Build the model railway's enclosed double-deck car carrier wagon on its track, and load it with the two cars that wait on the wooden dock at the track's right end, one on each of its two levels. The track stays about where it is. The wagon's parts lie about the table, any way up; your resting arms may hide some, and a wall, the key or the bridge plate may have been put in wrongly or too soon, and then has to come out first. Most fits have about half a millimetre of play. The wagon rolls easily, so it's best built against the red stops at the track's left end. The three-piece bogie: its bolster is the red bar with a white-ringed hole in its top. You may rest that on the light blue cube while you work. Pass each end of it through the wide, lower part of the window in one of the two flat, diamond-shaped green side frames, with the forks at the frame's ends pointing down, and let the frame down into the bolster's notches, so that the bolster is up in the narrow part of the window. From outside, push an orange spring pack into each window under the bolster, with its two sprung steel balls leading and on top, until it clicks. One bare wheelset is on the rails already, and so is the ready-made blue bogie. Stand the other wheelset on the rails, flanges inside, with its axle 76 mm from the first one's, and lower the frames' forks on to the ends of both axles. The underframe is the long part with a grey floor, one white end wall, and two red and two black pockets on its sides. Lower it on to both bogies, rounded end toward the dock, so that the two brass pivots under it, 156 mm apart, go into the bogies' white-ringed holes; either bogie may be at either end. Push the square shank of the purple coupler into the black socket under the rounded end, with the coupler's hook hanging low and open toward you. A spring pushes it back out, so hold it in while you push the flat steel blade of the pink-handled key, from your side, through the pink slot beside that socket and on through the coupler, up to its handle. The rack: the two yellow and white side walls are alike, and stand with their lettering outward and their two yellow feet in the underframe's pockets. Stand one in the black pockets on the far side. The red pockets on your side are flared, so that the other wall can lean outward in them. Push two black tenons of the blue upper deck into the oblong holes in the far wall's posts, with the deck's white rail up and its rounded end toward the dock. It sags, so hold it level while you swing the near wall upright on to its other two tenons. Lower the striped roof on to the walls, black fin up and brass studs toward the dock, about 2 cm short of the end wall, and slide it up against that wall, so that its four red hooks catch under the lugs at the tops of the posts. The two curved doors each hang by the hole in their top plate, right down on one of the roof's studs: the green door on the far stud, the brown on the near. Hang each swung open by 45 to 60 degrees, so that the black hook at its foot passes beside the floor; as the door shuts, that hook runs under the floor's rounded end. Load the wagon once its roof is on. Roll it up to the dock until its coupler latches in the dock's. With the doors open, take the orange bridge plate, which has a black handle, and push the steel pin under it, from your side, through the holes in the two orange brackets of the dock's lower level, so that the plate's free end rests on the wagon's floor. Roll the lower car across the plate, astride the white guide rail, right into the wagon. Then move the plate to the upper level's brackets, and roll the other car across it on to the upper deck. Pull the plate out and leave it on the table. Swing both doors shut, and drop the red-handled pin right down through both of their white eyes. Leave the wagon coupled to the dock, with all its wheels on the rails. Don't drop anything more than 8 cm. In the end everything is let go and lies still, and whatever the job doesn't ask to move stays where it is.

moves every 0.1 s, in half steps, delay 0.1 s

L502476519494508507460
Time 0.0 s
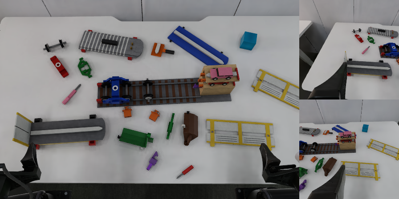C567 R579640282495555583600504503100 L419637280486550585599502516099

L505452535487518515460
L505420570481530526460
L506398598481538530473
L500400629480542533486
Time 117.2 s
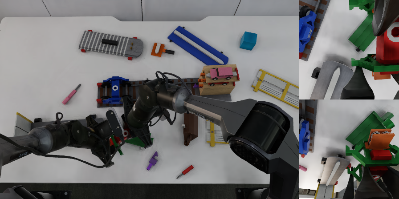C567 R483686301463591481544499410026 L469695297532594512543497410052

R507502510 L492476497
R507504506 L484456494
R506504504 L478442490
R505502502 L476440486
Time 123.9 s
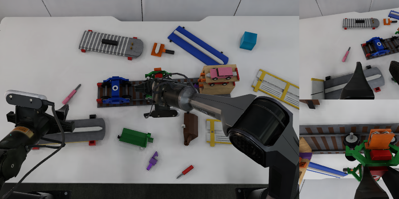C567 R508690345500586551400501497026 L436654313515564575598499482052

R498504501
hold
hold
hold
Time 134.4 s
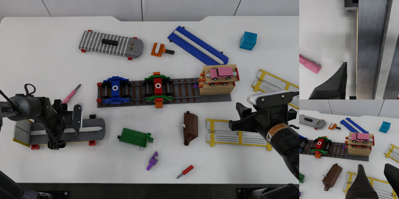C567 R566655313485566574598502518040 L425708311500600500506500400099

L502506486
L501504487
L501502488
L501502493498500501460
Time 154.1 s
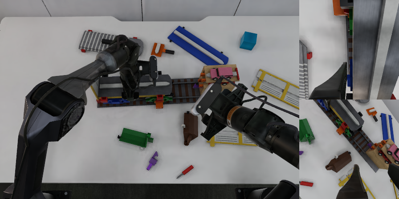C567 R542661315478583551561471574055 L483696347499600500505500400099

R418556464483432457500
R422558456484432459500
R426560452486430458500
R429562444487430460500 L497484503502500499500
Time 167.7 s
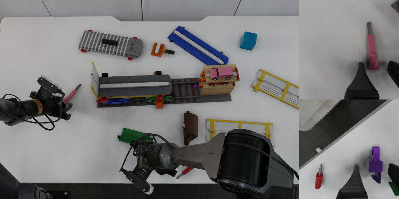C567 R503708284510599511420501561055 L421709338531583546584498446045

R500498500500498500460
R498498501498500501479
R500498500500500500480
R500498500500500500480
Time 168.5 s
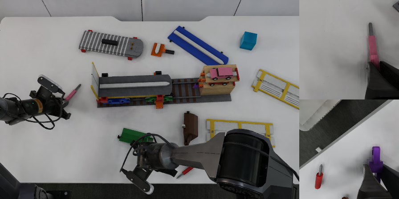C567 R504708284510599511420501560021 L420709339531583546584499446013

L500500500500500500488
L500500500500500500488
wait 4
R499486498
R499474498
R498458495496500502490
R500448489495502498490
R496446486493504499490
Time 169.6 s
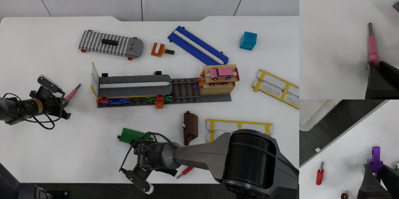C567 R503704284509599511420500560021 L420709339531583546584499446013

R494448487491506500490
R488450492491506504490
R482452495491508504490
R478454501492508506490
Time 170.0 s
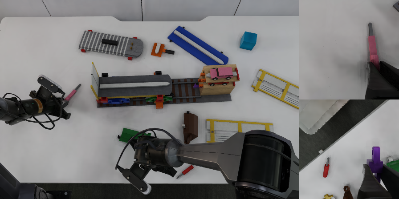C567 R502697283508599507423502563021 L420709339531583546584499446013

R476456506494508507490
R475456509495506509490
R474458511495506509490
R473458514495506509490
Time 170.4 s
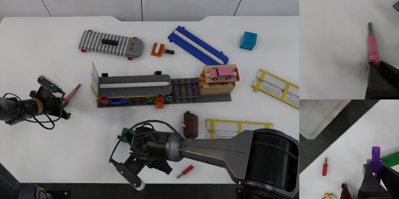C567 R498690285504600504426500567021 L420709339531583546584499446013

R474458516495506509490
R475458518496506511490
R478458519498506510490
R478458520498506510490
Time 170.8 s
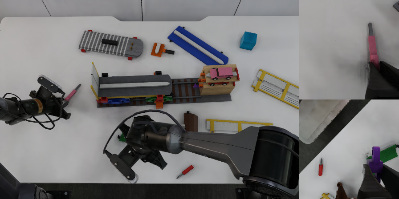C567 R493685288498600502429498570021 L420709339531583546584499446013

R477458521498506510490
R477458523498506510490
R480458524498504510490
R480454529499506512490
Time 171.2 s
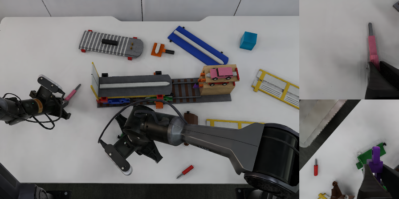C567 R490679292493600501432494573021 L420709339531583546584499446013

R479450536499506513490
R475438553499510518490 L503486501
R475428568500512520490 L503470503503502501490
R482418589502516523490 L514440511510508502490
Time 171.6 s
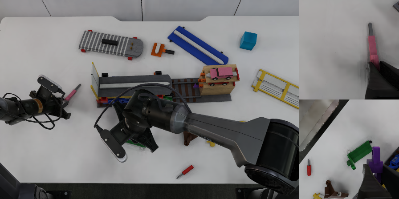C567 R486672300485599502436489576021 L420708339531583546584499446013

R487414604502520525490 L522414521517512503490
R505424620502522525490 L541388532527516506490
R521434631502524523490 L555370541533518505490
R544466634499528518490 L568358551537512504490
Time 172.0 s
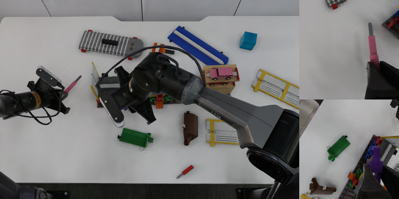C567 R485658319471595508449478583021 L424695343531579552580508440013

R560488635499530513490 L573352557536506502490
R580522622495530509490 L572358560531486495490
R591546613491530504490 L566364560524468489490
R599574590487530501490 L564388555515450480490
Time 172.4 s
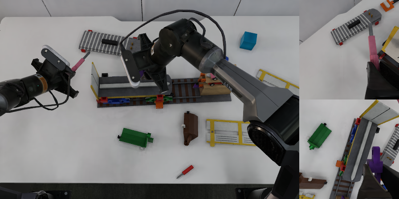C567 R497657341467594512467477592021 L437672352532569566579520442013

R601592571484530498490 L562404551509438472490
R597604542481526497490 L579434535499432463490
R592610521479524496490 L595456522491428456490
R581606499476520495490 L617490497484434454490
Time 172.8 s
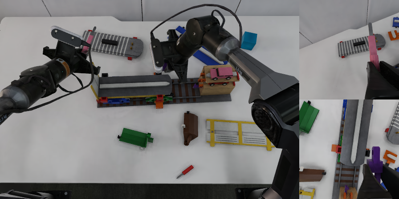C567 R515672352471595509484486598021 L451658360518562576595510469013

R573600487478518494490 L632522477479442457490
R557586481481514497490 L638550452475454467490
R544578481486512498490 L640564436472462475490
R527566486491508500490 L625566427476470486490
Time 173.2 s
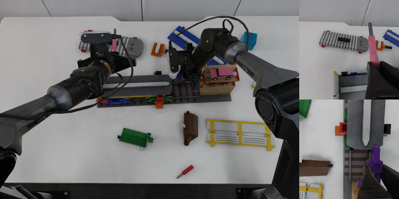C567 R528688350475597500494498600021 L475662356511568573599487498013

R516558491494504501490 L611564425480478494490
R505544496 L589556430485484500490
R499536498 L574548435488488503490
R497522497 L555538445492492506490
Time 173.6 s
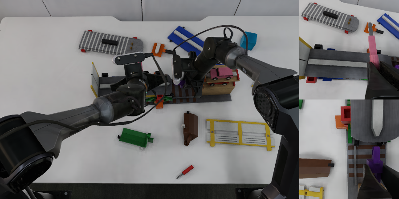C567 R531696349475597498497502600021 L494673343506576565598484510013

R497514497 L543530453495494504490
R497508497 L533524461496498506490
R497506497 L529522466
R497506497 L526520469498500505490
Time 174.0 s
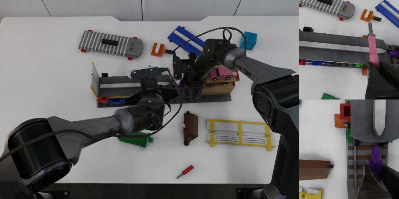C567 R531697349475597498497502600021 L502678335503578563599487511013

R497506497 L522518471
R498506496 L520516471500500504490
R499504498 L518516472500500504490
L519514474500500504490
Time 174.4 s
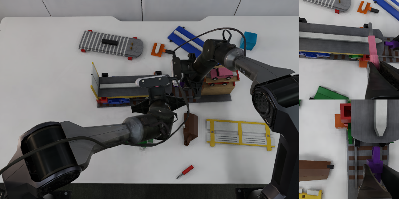C567 R531698349475597497497502600021 L507682330502579562599489510013

L517514475500500504490
L515514476501502506490
L514514476501502506490
L514512476
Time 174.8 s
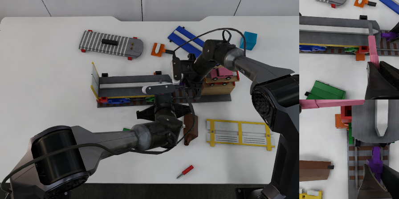C567 R531698349474597497497502600021 L511684325502579561599492508013

L512512477500500504490
L514512476500502504490
L514512476501502506490
L512514477501502506490
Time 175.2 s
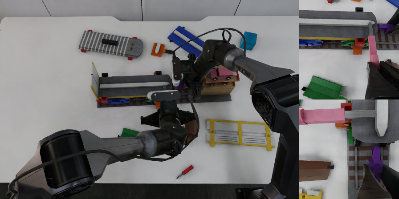C567 R531698349474597497497502600021 L514687321501579561600494505013

L512514477
L509518481500502504490
L506520484
L502526490
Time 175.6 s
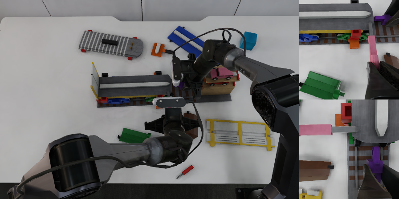C567 R531698349474597497497502600021 L516690317501580560600497503013

L502530495
L502528499
L503526501
L501522502
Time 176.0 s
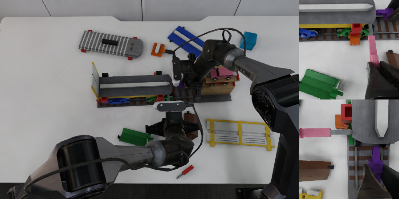C567 R531698349474597497497502600021 L516693316500579561600497504013

L500520500
L497518499
L496518500
L497518499
L497518499
L496516500
L496516500
R498500501 L496516500
R496500502501500497490 L497516497
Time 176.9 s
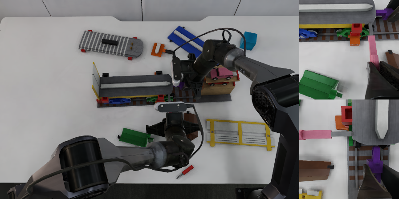C567 R531698349474597497497502600021 L517694316500579562600497504013

R496500502 L497514497
R497500503 L497512497
R500500504 L497512497
R500498504 L497512497
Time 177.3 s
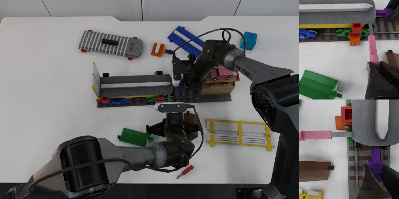C567 R531698348475597497497503600021 L517694316500578562600497503013

R498498505 L497512497
R498498505 L497512497
R499498503 L497510497
L497510497
L497508497
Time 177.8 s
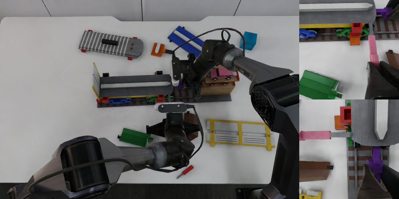C567 R531699349475597497497502600021 L517694316500579562600497503013

L497508497
R495498502 L497510497
R490498502 L497508497
R491500500 L497508497
R495502498 L497508497
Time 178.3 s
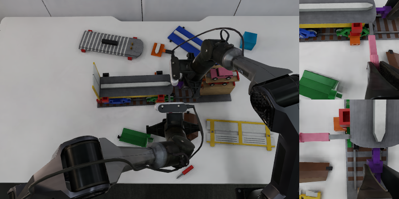C567 R530698349475597498497501600021 L517694316500579562600497503013

R497502497 L497508497
R497500497 L497508497
L497508497
L497506497
R493500499 L497506497
R487498499 L497506497
R482498499 L497506497
R479496498 L497504499
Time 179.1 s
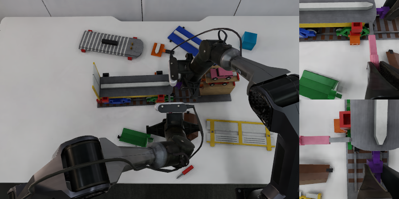C567 R529699349476597498497502600021 L517695316500579562600497503013

R482496499 L497504497
R483496501 L497504497
R483496501 L497504499
R482496499 L497504499
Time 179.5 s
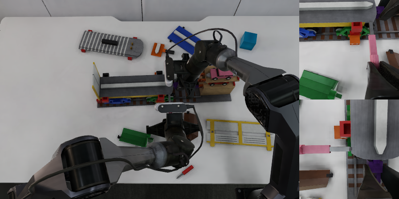C567 R526699349476597498497501600021 L517695316500579562600497503013

R482496499 L497504499
R480496500 L497502499
R485496500
R489496500
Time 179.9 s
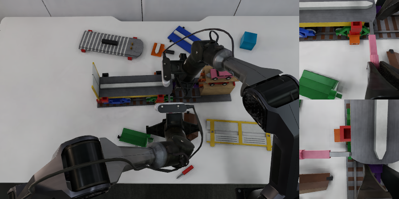C567 R524699349476597498497501600021 L517695316500579561600497503013

R493496499
R493496499
R494496501
R494496501
R494496501
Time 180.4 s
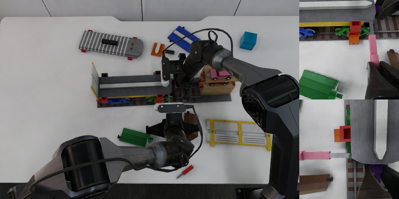C567 R523699349476597498497501600021 L517695316500579561600497503013

R496496500
R496496500
R496498500
R496498500
R496498500
R496498500
R497498499
hold
R497498499
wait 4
L499488507
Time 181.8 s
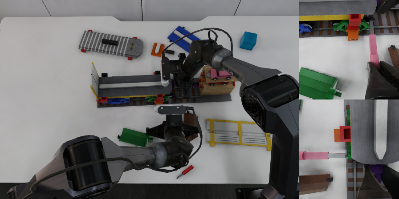C567 R523698349476597498497502600021 L517698314501581559600497503013

L500478511507498501490
L500478511507498501490
L502480510506500499490
L506482508
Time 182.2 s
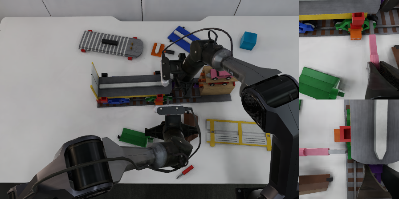C567 R523698349476597498497502600021 L515698315499581559600499503013

L507486506
L506490504
L505494502
L503496501
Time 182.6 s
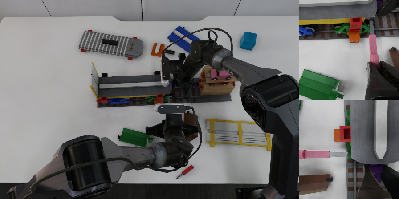C567 R523698349476597498497502600021 L516697315500580561600498502013

hold
hold
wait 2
L498500501495498502490
L497500503488496503490
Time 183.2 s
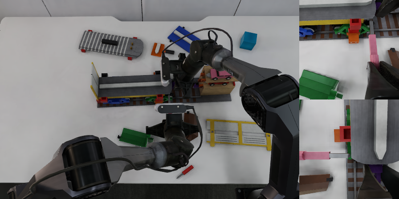C567 R523698349476597498497502600021 L517696316500579561600498503013

L496502502490496502490
L496504500493498503490
L497504499
L499504498
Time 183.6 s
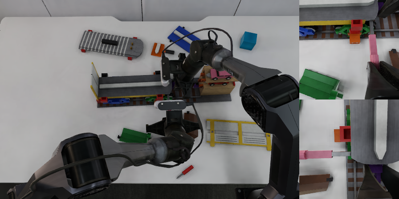C567 R523698349476597498497502600021 L516696317498582558600499505013

L499504498
L498506496
L498504501
L499504507
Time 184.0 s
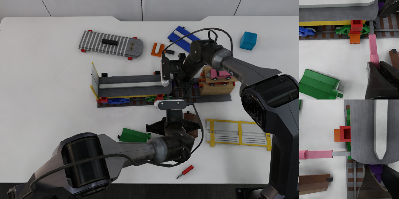C567 R523698349476597498497502600021 L516695317498582557600499505013

L500504511
L501504513
L499504513
L500504515
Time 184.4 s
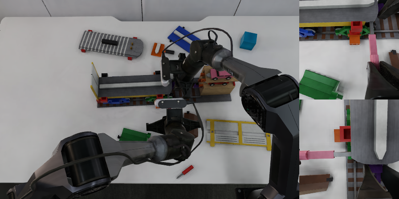C567 R523698349476597498497502600021 L516695318498582557600499505013

L500504511
L502504505
L503504503
L503504503
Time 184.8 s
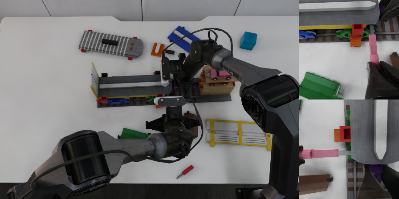C567 R523698349476597498497502600021 L516695319498582557600500505013

L503504503
L503504503
L503504501
L503504501
L502504499
L502504499
hold
